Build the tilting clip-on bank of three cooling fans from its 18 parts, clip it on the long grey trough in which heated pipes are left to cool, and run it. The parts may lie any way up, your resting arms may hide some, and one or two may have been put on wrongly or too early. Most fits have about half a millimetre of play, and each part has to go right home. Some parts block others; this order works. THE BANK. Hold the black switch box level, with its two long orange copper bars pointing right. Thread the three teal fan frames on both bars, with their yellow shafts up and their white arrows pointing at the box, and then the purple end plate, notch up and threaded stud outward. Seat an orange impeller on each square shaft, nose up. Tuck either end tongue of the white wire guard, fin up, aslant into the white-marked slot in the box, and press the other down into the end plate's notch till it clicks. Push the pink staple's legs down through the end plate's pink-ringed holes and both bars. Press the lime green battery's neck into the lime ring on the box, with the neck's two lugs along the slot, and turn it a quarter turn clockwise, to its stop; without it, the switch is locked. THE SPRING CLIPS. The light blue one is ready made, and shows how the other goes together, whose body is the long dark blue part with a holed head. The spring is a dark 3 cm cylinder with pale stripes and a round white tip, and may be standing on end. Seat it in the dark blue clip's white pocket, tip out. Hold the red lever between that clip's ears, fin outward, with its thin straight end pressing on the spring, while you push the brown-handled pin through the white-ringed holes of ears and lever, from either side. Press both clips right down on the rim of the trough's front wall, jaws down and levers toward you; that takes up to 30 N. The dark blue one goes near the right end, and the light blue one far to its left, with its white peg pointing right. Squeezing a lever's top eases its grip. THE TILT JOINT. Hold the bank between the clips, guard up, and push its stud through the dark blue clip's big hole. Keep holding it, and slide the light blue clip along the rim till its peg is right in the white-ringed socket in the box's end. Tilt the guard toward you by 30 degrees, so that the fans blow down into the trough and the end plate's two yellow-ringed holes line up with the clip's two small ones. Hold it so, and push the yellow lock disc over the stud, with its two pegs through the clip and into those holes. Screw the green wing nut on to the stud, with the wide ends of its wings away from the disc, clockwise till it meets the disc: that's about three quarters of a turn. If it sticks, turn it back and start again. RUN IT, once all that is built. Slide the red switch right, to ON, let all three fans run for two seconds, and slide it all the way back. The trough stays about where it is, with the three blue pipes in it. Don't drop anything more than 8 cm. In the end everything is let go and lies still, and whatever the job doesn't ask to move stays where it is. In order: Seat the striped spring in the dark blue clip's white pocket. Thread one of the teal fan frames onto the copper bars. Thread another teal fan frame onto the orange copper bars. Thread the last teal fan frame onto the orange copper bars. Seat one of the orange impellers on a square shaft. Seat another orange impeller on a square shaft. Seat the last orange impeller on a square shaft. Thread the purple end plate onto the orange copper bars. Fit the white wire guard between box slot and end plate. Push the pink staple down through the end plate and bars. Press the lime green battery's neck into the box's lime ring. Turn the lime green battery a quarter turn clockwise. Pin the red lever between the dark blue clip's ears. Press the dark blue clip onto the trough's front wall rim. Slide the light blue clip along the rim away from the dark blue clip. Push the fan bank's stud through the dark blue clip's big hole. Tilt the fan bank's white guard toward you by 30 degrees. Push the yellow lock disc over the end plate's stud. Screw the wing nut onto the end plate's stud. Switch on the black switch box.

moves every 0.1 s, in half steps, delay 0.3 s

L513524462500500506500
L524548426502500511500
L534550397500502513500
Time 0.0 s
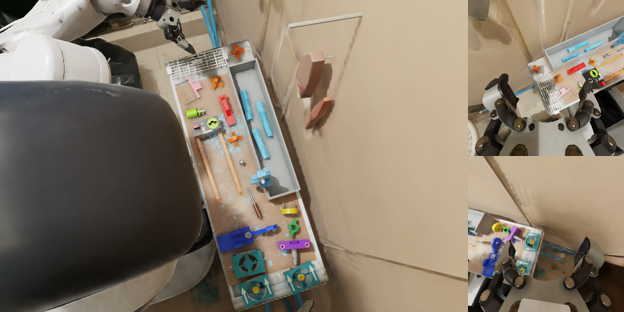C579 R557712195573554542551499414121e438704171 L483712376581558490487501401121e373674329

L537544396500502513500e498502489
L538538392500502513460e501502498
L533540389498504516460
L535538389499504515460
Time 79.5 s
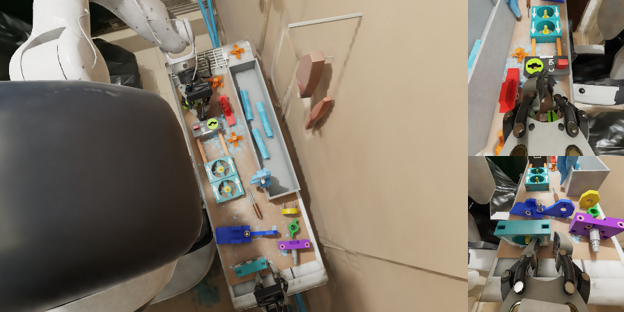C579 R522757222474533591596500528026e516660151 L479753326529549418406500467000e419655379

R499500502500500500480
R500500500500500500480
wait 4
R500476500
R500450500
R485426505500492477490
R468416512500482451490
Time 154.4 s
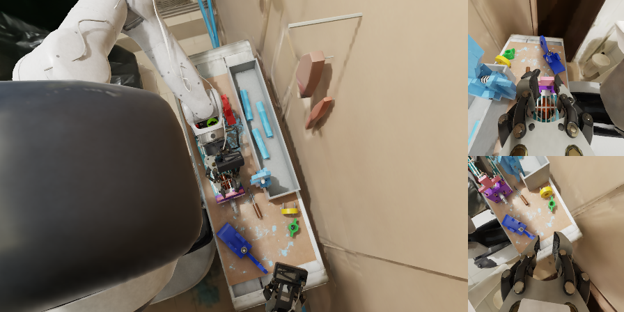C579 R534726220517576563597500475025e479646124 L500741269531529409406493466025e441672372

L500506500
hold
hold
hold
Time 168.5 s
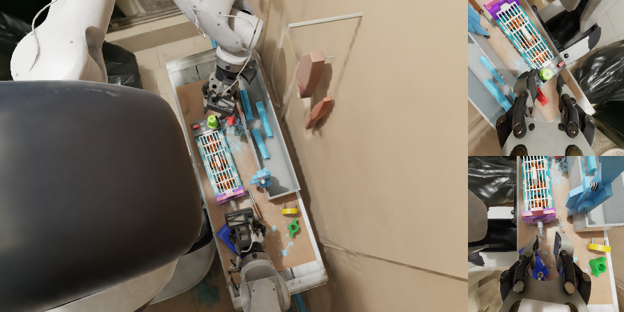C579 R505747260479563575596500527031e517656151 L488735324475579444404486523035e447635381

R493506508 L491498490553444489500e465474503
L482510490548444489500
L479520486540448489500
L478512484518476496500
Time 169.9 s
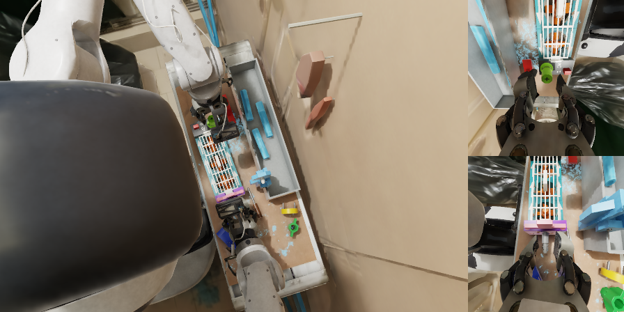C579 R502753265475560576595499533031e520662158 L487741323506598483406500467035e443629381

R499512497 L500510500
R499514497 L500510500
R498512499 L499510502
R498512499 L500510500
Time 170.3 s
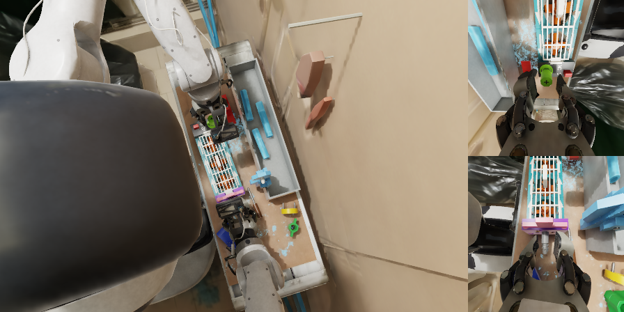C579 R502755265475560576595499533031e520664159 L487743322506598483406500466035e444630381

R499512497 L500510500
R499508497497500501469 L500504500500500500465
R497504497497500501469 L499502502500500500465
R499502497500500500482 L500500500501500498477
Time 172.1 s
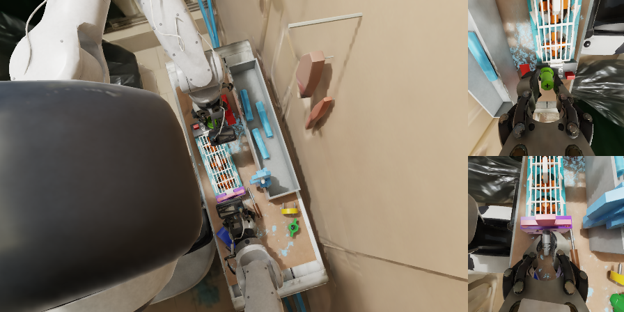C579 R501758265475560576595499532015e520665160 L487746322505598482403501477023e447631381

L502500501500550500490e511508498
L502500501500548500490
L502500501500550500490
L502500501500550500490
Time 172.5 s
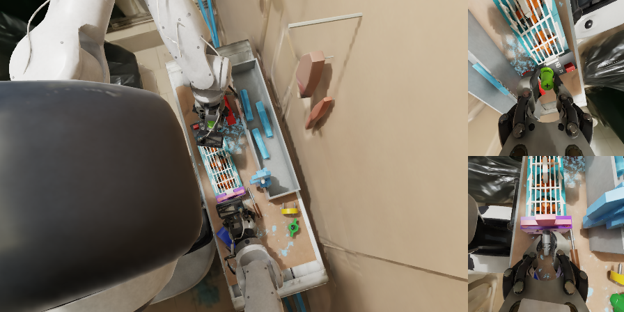C579 R501758265475560576595499532015e520665160 L486746322498598482401501515023e452630379

L502500501502550501490
L502500501502550501490
L502500501500550500490
L502500501500550500490
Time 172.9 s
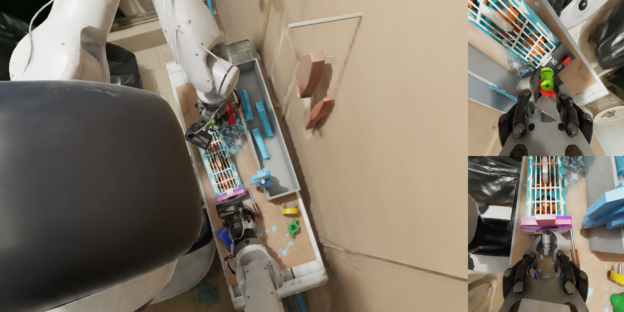C579 R501758265475560576595499532015e520665160 L486746322491598484413501550023e456629378

L502500501501550498490e554464466
L502500501501550498490e556460460
L501500503502550501490
L501500503502540501490
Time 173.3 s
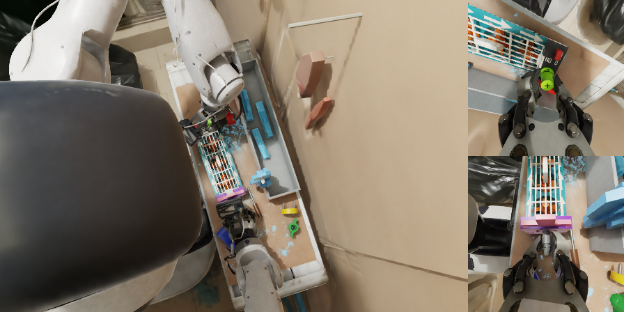C579 R501758265475560576595499532015e520665160 L486746322486598489441501581023e465625373

L501500503502532501490
L502500501500530500490
L502500501500530500490
L502500501501518498490
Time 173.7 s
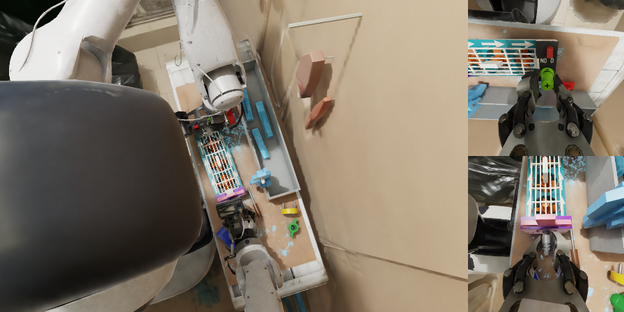C579 R501758265475560576595499532015e520665160 L485746323483598494468500595023e473619367

L502500501501506498490
hold
hold
hold
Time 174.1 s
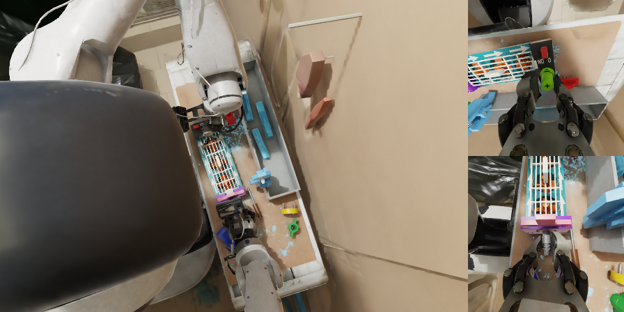C579 R501758265475560576595499532015e520665160 L485746323483598497481500598024e476618364

R500500500500500500515 L500500500500502500514
R500500500500500500515 L500500500500500500513
R499500502500500500513 L500500500500500500510
R504494506
R505496504
R505496504
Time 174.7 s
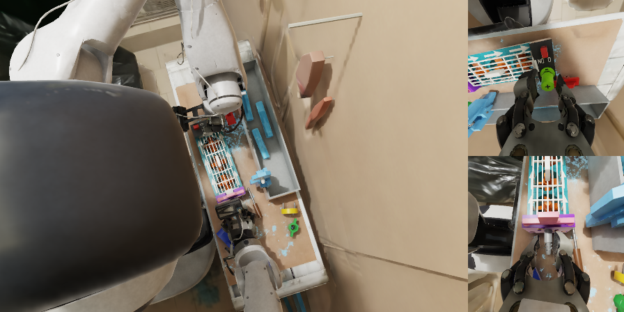C579 R501759264475561575595500532028e520665160 L486746323483599497482500598035e476618364

R503496503
R503498503
hold
R502468501 L500474500
R500438500 L500450500
R531442485487496495500 L509444510504474495500
R561462466472494488500 L512450519507448492500
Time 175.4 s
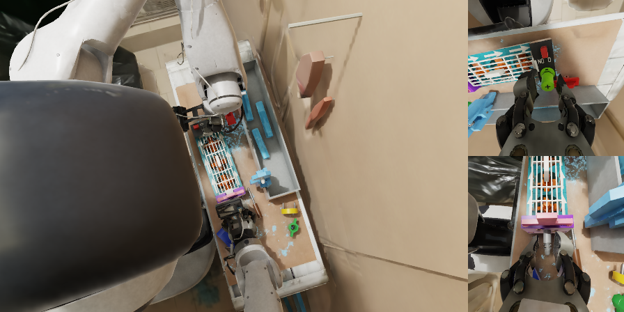C579 R501757265475561575595500532029e520664159 L485745323483598497482500598035e475617364

R583480463468496482500 L517468519506436489500
R578494464467494484500e509472503 L517482519506436489500
R566510470472494488500e509488510 L512494519503434491490e455510525
R557516478480498491500 L510500519501434492490e465502515
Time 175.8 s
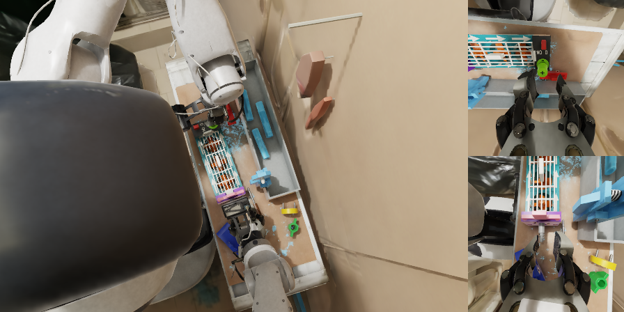C579 R510749259477574563594500535029e521656156 L487735326488599497452497588035e465613370

R534524482485498495500 L512502527503436492493
R523526489489498496500 L514506526501434492500
R508518494494498498500 L513510524501434492500
R499508496 L512514526501432492500
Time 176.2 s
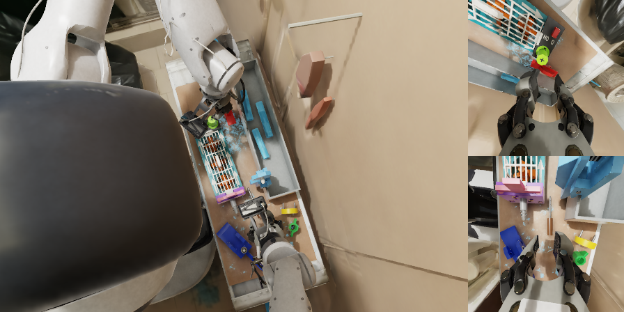C579 R521752254480584550593500537029e523653158 L490734331496600495417499555026e455616375

R495506496 L510522527498432493500
R497504497 L510526527496434494500
R497504497 L508538526494436494500
R497504497 L508548526494440494500e481544512
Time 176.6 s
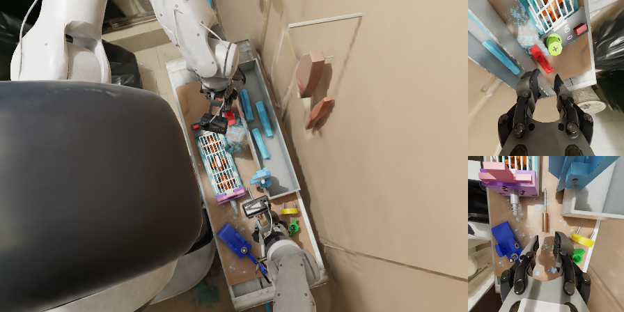C579 R523753253481586548593499538029e524653160 L493737335505600495401506508025e449620379

R496502499 L502550518496460499500e495540507
L499548508497478501500
L499528504498492499500
L497510501
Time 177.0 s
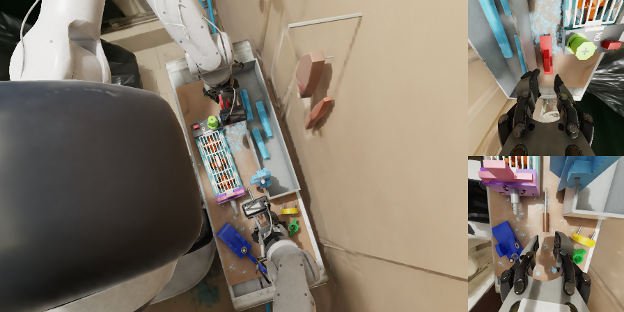C579 R523754253481586548592499538029e524653160 L495744340511599495405509471025e445626380

hold
hold
hold
R497514508 L501514498
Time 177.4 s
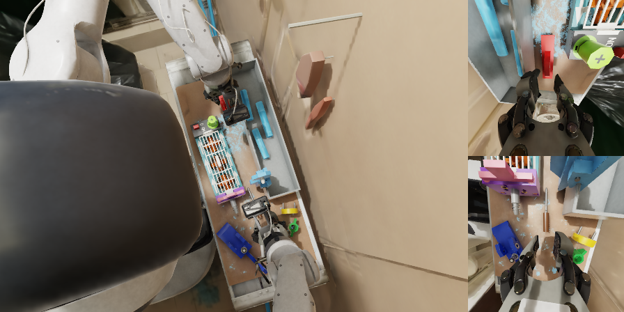C579 R523754253481586548592500538029e524653160 L495749340512599494407509465025e447629380

R493524514500504500500 L501526496
R493526514 L501526496501500503500
R492520510 L501520496
R497516509 L503516497
R499512508501502498500 L501514498
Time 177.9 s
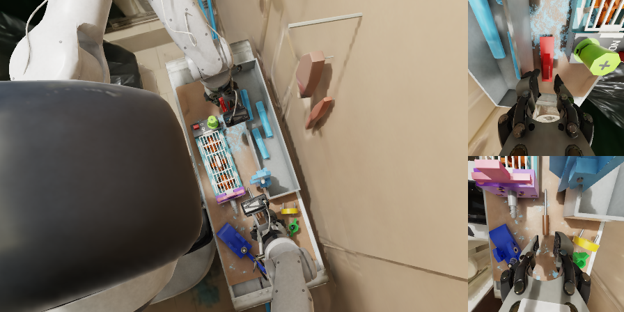C579 R522757254482586548593500537029e524655162 L495752340512599494407509465025e449630380

R499510508 L502512501
R498510506 L502510501
R500510506 L503508499
R501510504 L503508499
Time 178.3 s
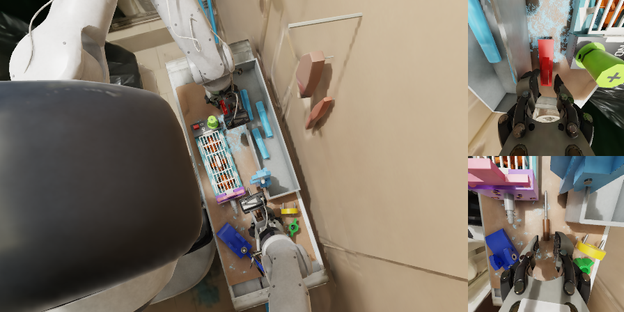C579 R521760256482586548593499536029e525657164 L496755339511599494407508465025e453631379

R500510506 L503510499
R501506504 L504508501
R501502503500500500470 L502502501500500500474
R502500501500500500470 L502500501500500500474e493506502
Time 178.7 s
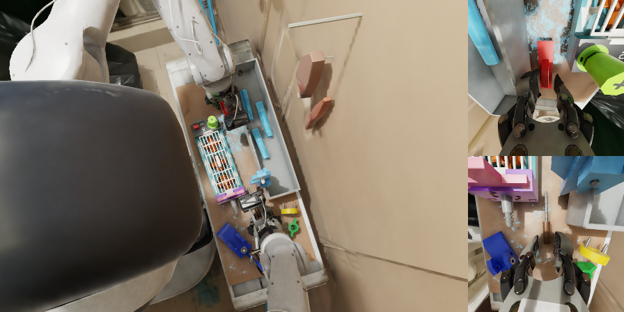C579 R520762257482586548593499536029e525658165 L496757339511599494407508465025e454632379

R502500501500500500483 L502500501500500500487
R502500501500500500487 L502500501500498500488
R502500501500500500487 L502500501500500500488
R502500501500500500487 L502500501500500500488
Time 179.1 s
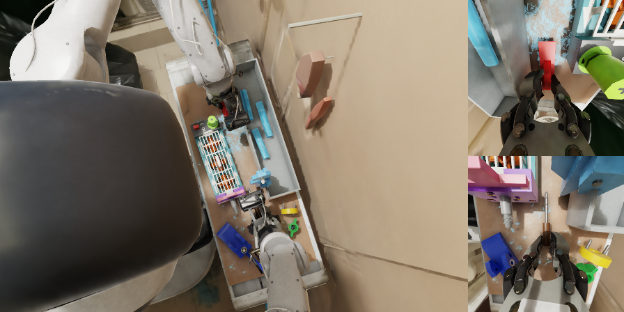C579 R520762257482586548593499536014e525659166 L496758339511599494407508465013e454633379

hold
hold
hold
hold
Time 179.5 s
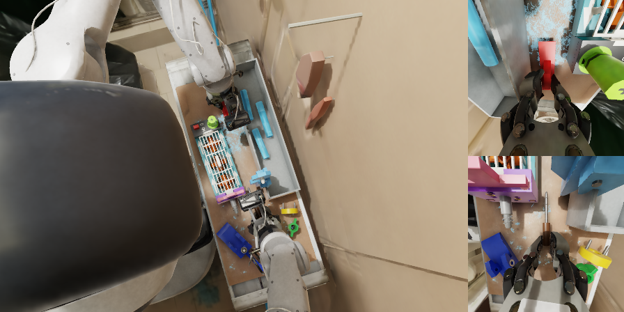C579 R520762257482586548593499536014e525659166 L496758339511599494407508464013e454633379

hold
R506472489 L497478501
R510446478 L495456502
R498418470501512503490 L499418497499502497490
R483400469504522508490 L502394494499504497490
R453422447506542519490 L508396471501528498490
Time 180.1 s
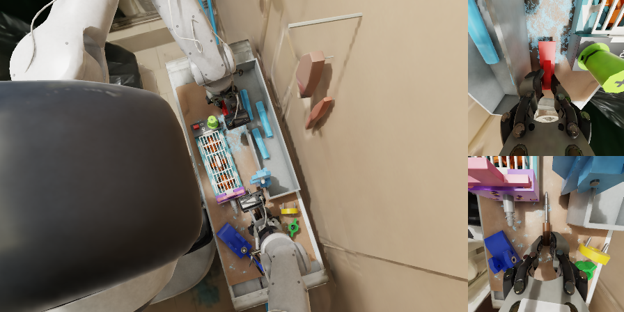C579 R521758255482586547593500536014e523656161 L495754340510599495407508465013e450631380

R437452427508560526490e393500376 L511408451503552499490e476488502
R420478408509564535490e368504375 L509434438503566499490e511494498
R416488407510566537490 L509458431501570498490
R418498408509566539490 L503476425501572503490
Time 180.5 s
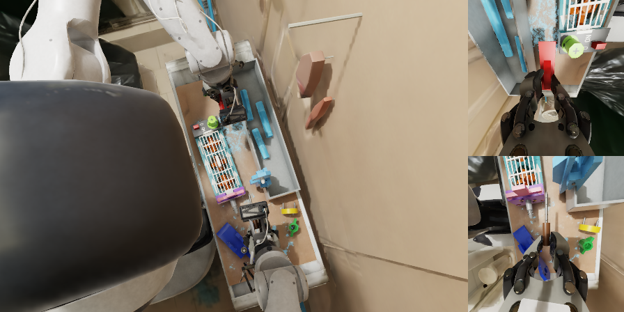C579 R513743245486583555599510509014e511650145 L494734335507600494401506485013e443626381

R414504406510566544490 L504480423499572502490
R418516408512564544490 L504486423499570502490
R418526408512560544490 L501490424499568502490
R439548428507544534490 L502494433497556501490
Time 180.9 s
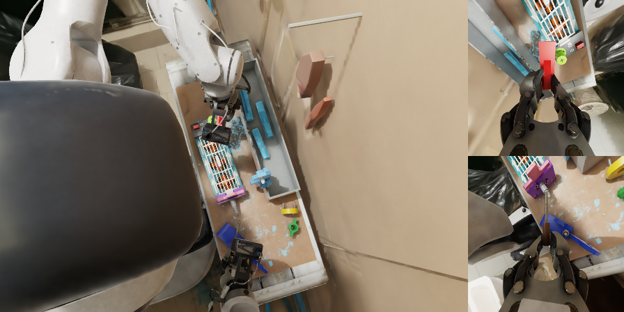C579 R499742230492575565590534472014e489648128 L496728323504600492405506529013e450624379

R458564449504528525490 L505496443498544499490
R476558479502512513490 L505496449498540499490e559474459
R484552492 L503496448497540501490e559468453
R493526502 L506498451500540500490
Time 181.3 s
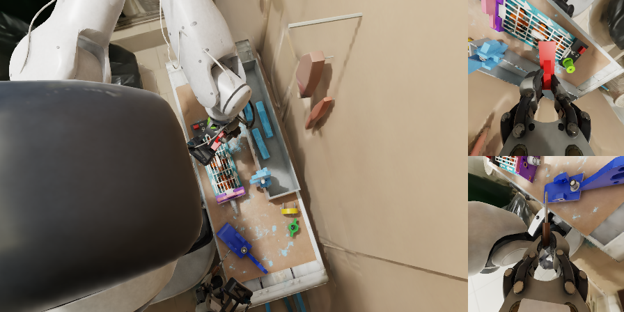C579 R486750214499567574560560447014e473643123 L496726307499600491429506570013e466621372

R493510502 L507498445498540499490
L506498424496552501490
L509500408494562500490e576472406
L512502394494568500490e577466383
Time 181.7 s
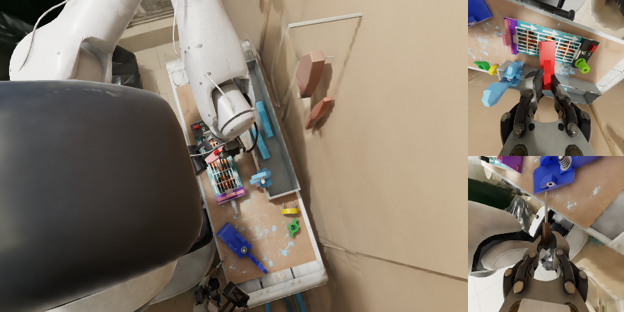C579 R484756213498568574558561446014e480646124 L497725296495599489452507588013e478617361

L516504395494570498490
L515506386492566497490
L514506388492564499490
L512510388490564499490
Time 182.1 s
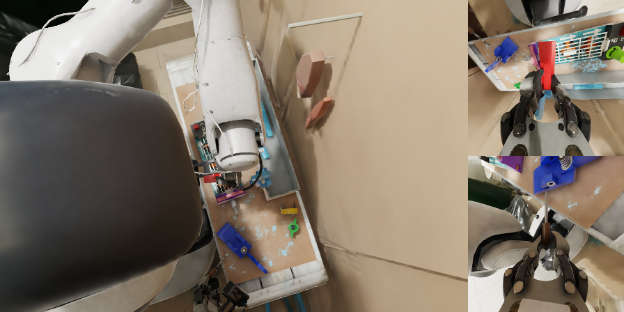C579 R484756213498568573558561446014e480647124 L499726275489599487498512599013e491614343

L516516389491560497490
L513526390490558499490
L514534393490556499490
L510556423494538498490
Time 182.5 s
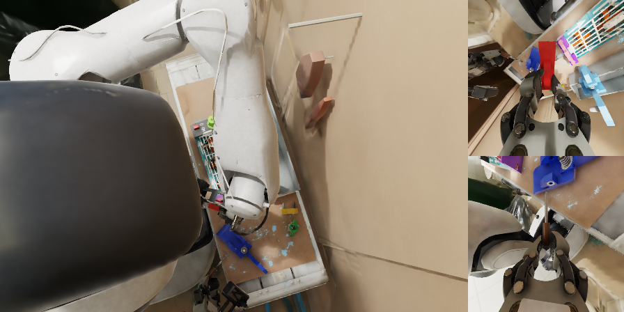C579 R484756213498568573558561446014e480647124 L501728252484598486543519588013e499615320

L506574453496524499490e512584460
L500570483499512502490e512582491
L494556492
L494544498
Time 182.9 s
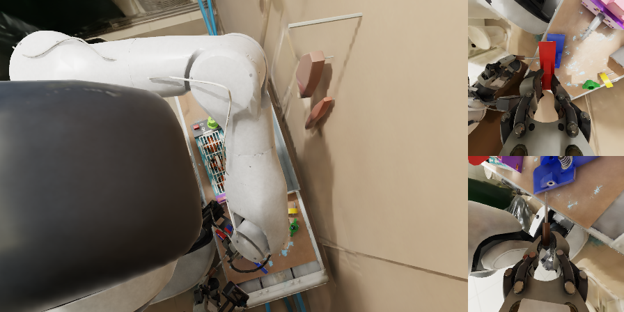C579 R484756213498568573558561446014e480647124 L504738236482597487568522570013e501624304

L497540501
L497522501e501532509
L497508501e502522513
L497500497
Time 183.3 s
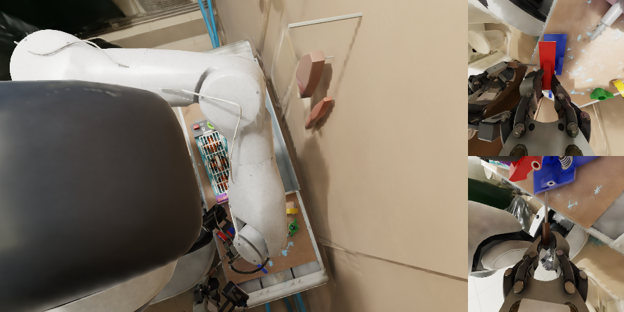C579 R484756213498568573558561446014e480647124 L504747235480597486568524569013e502634303

hold
hold
hold
hold
